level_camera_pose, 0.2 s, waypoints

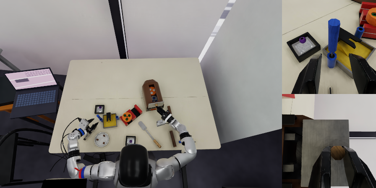R 105 929 342, -72 -1 70, 0 -100 -1, 16. L -317 967 259, 56 43 71, 79 -1 -61, 37. Camera 1069, 0 90 43, 100 0 0
R526732335428499570500400499016 L421742315556543571579499439037

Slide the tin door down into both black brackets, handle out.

R526733336429500570500400499000 L421742315556543571579499439036
